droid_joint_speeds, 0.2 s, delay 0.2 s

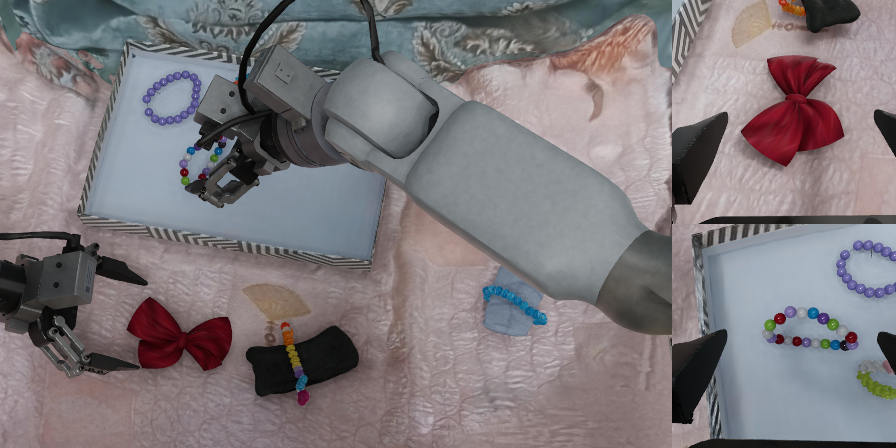R joints -10 79 -40 56 34 -33 -25, 604 133 82, 28 59 -76, 89 -45 -2, 94. L joints 24 -41 32 -62 -25 -16 70, 425 212 48, -10 -74 -66, -99 7 7, 94. Camera 106 29 1062, 38 -3 -92, -7 -100 0

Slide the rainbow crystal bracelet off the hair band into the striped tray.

[-0.10, -0.40, -0.08, 0.42, -0.03, 0.25, -0.15, 0.03, 0.08, 0.20, -0.05, -0.36, -0.05, 0.19, -0.18, 0.04]
